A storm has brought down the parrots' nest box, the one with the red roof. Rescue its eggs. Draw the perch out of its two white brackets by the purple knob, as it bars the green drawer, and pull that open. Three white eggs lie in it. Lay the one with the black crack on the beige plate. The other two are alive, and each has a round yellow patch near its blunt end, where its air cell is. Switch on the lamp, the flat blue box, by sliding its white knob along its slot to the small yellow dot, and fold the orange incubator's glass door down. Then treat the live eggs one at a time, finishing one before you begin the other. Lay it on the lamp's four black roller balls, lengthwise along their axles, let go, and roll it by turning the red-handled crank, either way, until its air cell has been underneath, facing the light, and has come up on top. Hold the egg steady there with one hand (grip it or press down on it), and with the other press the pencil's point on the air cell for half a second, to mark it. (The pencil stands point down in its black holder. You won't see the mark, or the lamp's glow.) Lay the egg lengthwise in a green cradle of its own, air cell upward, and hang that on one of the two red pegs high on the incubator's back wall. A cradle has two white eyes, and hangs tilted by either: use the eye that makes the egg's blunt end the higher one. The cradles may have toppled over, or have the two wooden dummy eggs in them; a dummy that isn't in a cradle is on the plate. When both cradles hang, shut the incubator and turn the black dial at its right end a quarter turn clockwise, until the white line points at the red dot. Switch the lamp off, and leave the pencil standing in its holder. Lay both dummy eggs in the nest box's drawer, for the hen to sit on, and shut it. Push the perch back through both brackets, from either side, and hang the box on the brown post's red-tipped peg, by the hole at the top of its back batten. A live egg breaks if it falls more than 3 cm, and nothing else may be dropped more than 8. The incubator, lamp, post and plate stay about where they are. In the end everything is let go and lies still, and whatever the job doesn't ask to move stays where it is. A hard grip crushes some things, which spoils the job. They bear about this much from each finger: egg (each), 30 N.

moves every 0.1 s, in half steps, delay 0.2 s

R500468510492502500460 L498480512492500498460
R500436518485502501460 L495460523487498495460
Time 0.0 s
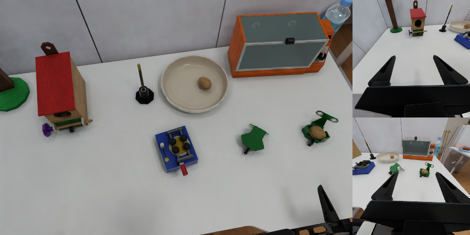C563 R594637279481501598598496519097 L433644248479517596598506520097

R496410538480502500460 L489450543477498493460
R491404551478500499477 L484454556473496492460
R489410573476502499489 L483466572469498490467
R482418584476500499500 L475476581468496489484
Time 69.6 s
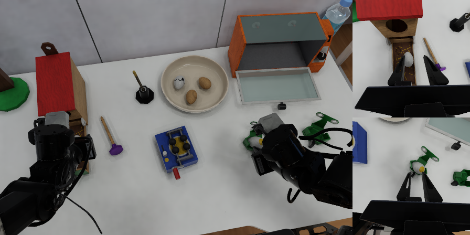C563 R558652306489576563594487532029 L439654309487569571598499519048

R488530471529546510500 L496496499
R485532472527546508500 L496496499
R488530477522536504500 L496496499
R485526485516524501500 L496496501
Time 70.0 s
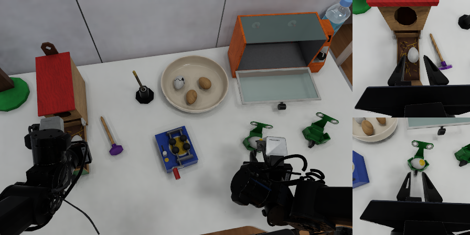C563 R558658300514558580599498485029 L436655307484571569597500522048

R489514492508512500500 L496498499
R493504496
R496498499
R496496499
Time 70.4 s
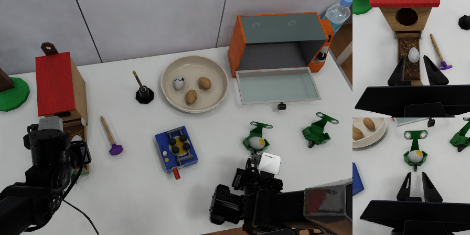C563 R556661299523553582596499474029 L436654307484571569597500523048

R496496499
R496498499
hold
hold
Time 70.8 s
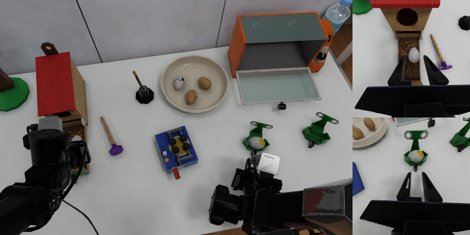C563 R556661298523553582596499474029 L436654307484571569597500523048

R505508517500498502500
R509518535500496502500
R519522539
R522526533
R514516519
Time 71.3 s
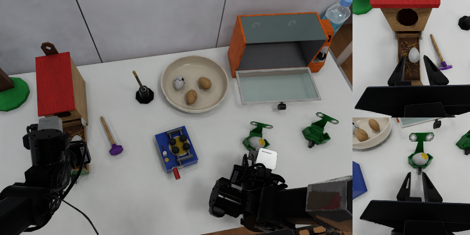C563 R555662302519552583597501477029 L436654307484571569597500523048

R513510507
R508506502498502498472
R506504501498502498472
R506504501498500498486
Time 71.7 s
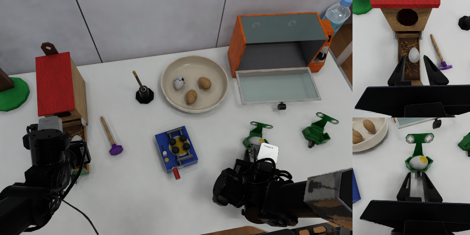C563 R556664306519552583597502476022 L436654307484571569597500523048

R504504501500500498494
R504504501500502498494
R504504499498500498494
hold
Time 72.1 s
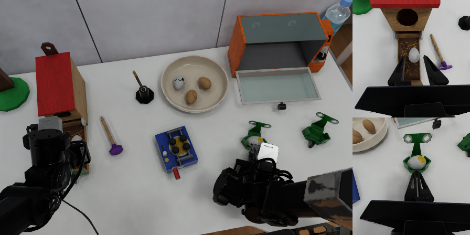C563 R556664306520552583597502476008 L436654307484571569597500523048

hold
hold
hold
hold
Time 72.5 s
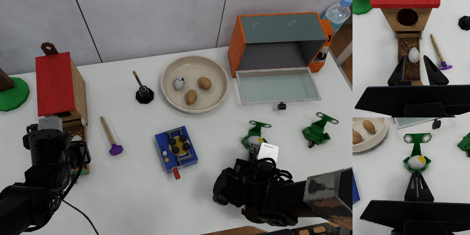C563 R556664306520552583597502476008 L436654307484571569597500523048

hold
R500468500
R500432502
R504410548502492490494
R503404595508484483494
R520422621508486479494
R524438630507484475494
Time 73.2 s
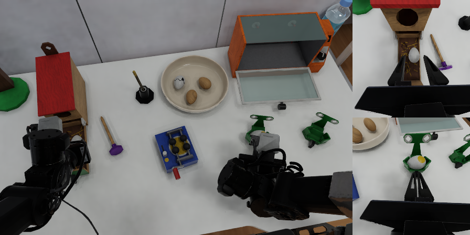C563 R558656310520554582598487484008 L436654307484571569597500523048

R529452635506482473494
R531460637506482471494
R527476634507488475494
R520484631508494481494
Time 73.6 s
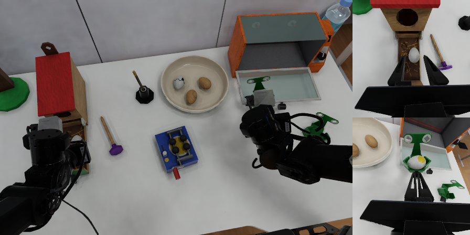C563 R562647334516551585594465503008 L436654307484571569597500523048

R508488618506498491494
R500484608506504501494
R497478591508504502494
R496476579510504502494
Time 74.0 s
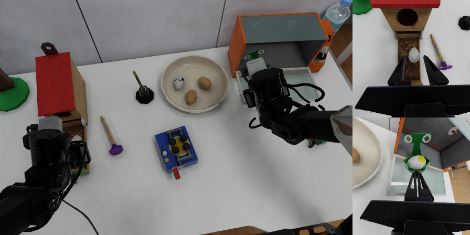C563 R565648357517550585588454510008 L436654307484571569597500523048

R497478544508504502494
R498478520506502501494
R497476505506500501494
R499474506508502502494
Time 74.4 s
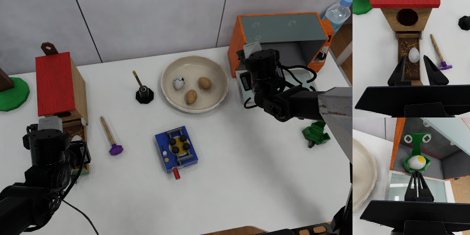C563 R564649369518549585588453509008 L436654307484571569597500523048

R499474506508502502494
R499474506508502502494
R499478504506502501494
R500486502
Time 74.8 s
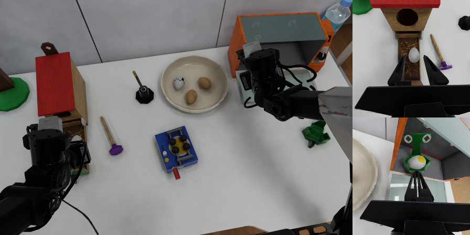C563 R564647369517548586588454508008 L436654307484571569597500523048

R498494500
hold
hold
hold
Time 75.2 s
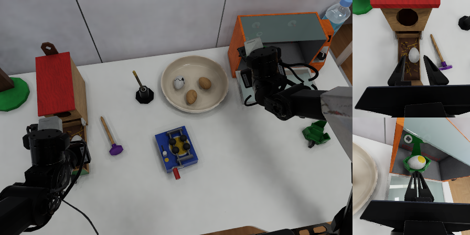C563 R564646369518547586588454507008 L436654307484571569597500523048

R501496506
R500496512
R500496512
R501500513
R503502515500500500494
R503500515
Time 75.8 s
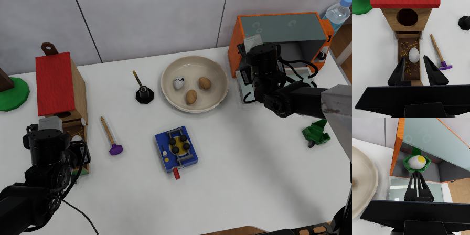C563 R564644371518546587588454507008 L436654307484571569597500523048

R502502509
R502504502
R502504500
R502506500
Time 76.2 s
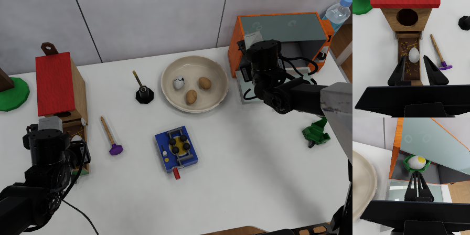C563 R564644373518546587589454506008 L436654307484571569597500523048

R502506500
R502504500
hold
hold
hold
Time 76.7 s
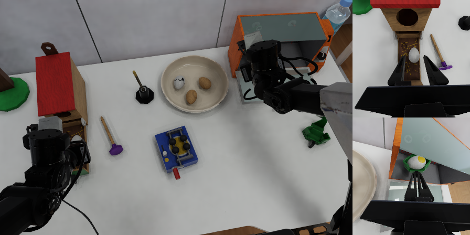C563 R564644373518546587589454506008 L436654307484571569597500523048

hold
hold
hold
R500506500
R500512500500498500494
R500510500
R502506500
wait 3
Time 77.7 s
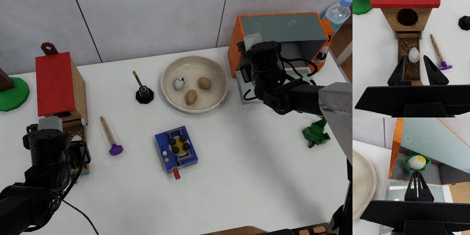C563 R564645373517546587589454507008 L436654307484571569597500523048

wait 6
R500504502
R499506504502498498494
R499506506
R501504506
R500502510
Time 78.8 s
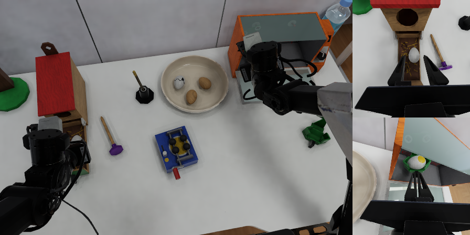C563 R564645374516544588588454507008 L436654307484571569597500523048

R500504512
R499502516
R499504516
R499506514
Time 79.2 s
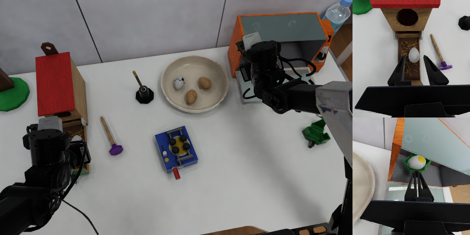C563 R564646376516545588588453507008 L436654307484571569597500523048

R500504508
hold
hold
hold
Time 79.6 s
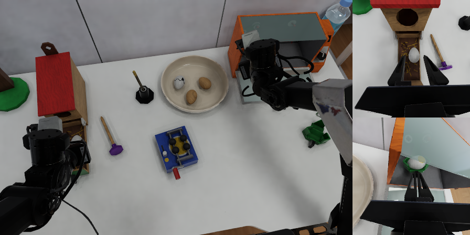C563 R564647378517545588588453507008 L436654307484571569597500523048

hold
hold
R500500500500500500522
R500500500500500502522
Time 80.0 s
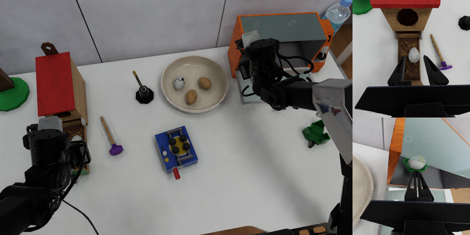C563 R564647378517545588588453507008 L436654307484571569597500523048

R500500500500500502515
hold
hold
hold
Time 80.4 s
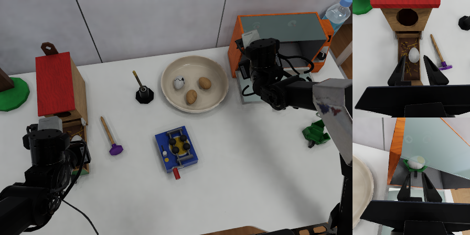C563 R564647378516545588588454508028 L436654307484571569597500523048

hold
R501496465
R504492433
R495490407493496503500
R482492398489490506500
R456492395472476517500
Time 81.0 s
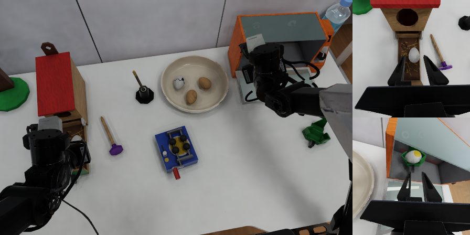C563 R565645371516545588589455506028 L436654307484571569597500523048

R435496392455464528500
R428492393453462531500 L500522508500500500495
R431484400455464531500 L499544514500500500495
R444488417462470525500 L498556512
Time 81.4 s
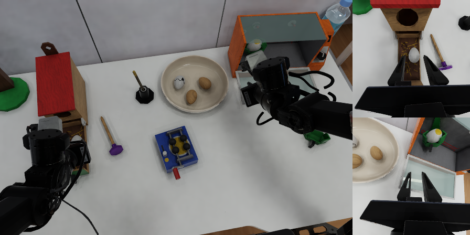C563 R554646347489568572591478535028 L436654307484570570597499523046

R456492436472476519500 L496558507
R475498464484486509500 L499536506
R490500488495496503500 L500520500
R494500499 L500508498498500500494
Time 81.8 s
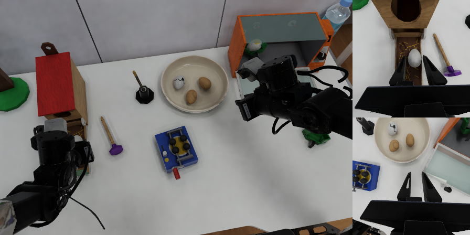C563 R546644335468578554585499552028 L435662310483570570597500524044

R496502497 L500504500500500500494
R496502497 L500504500500500500488
R496502497 L500502498498502500488
R496502497 L500502498498500500491
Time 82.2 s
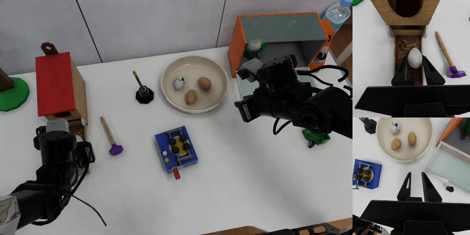C563 R546644334468579553585500552028 L435663310483570569597500524036

R496502497 L500500502500500500492
L500500500500500500494
L500500500500500500504
hold
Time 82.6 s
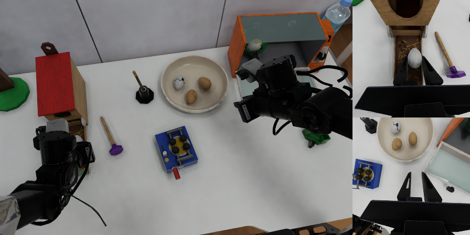C563 R545644334467579552585500553028 L435663310484570569597499524034

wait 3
L506466489
L511434476
L553428480504498499500
L595430497511496498500
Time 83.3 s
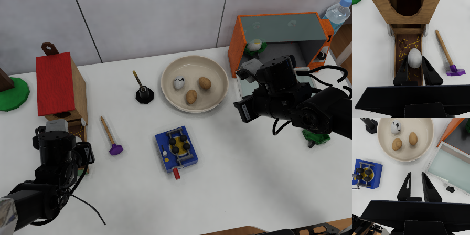C563 R545644334467579553585500553028 L435662307483573566597501524034

L632456505504502499500
L644476507500502500500
L649486511498502500500
L649492509498502500500
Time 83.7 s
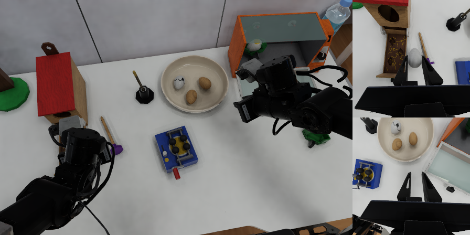C563 R545644334467579553585500553028 L455650306479571568595498531034

L641494509498502502500
L635496508496502501500
L623500507496500501500
L615500508498500502500
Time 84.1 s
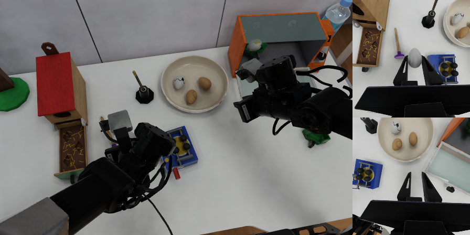C563 R545644334467579553585500553028 L478647307479572567594497533034

L599502506
L589504504498500502500
L565506503
L551506502
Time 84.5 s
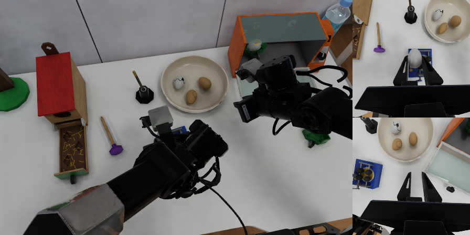C563 R545644334467579553585500553028 L499645308478573565593497536034

L526506501
L514504501
L504502501
L504498501
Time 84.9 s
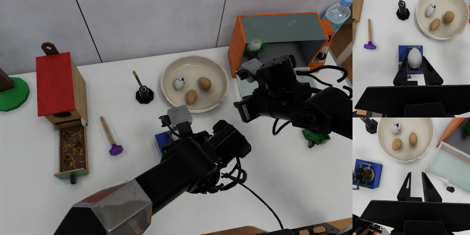C563 R545644334467579553585500553028 L505647309477573564594498535034

hold
hold
hold
hold
